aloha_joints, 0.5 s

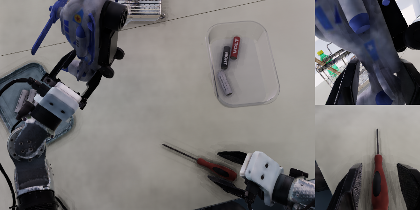R joints 26 -46 18 -28 20 3 25, 178 -84 29, 56 72 -41, 79 -62 0, 41. L joints -28 24 -1 31 -9 -32 -45, 382 95 147, 66 -74 16, -62 -65 -45, 40. Camera 87 50 700, 33 -7 -94, -22 -98 0
[-0.496, 0.413, -0.017, 0.539, -0.165, -0.561, -0.788, 0.49, 0.456, -0.810, 0.312, -0.492, 0.352, 0.050, 0.436, 0.50]

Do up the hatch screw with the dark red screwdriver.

[-0.496, 0.413, -0.017, 0.539, -0.165, -0.561, -0.788, 0.00, 0.415, -0.758, 0.363, -0.391, 0.306, 0.009, 0.438, 0.52]
